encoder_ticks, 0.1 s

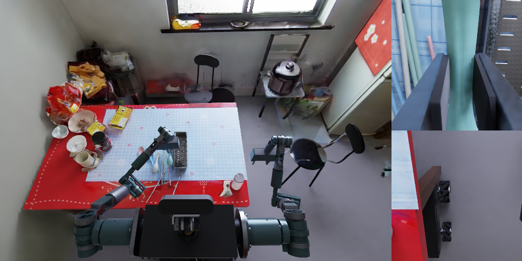R joints -70 74 101 -112 17 134 -3, 427 -416 124, 1 2 -100, -1 -100 -2, 80. L joints -127 -99 132 -76 -19 107 -49, 539 166 76, 2 -2 -100, 6 -100 2, 14. Camera -90 -40 1320, 54 2 -84, 0 -100 -2
1247,2888,3194,770,2244,3567,2012,80,608,926,3552,1180,1831,3263,1485,14

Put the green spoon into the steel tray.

1247,2888,3194,770,2244,3567,2012,80,555,868,3592,1310,1806,3213,1414,9
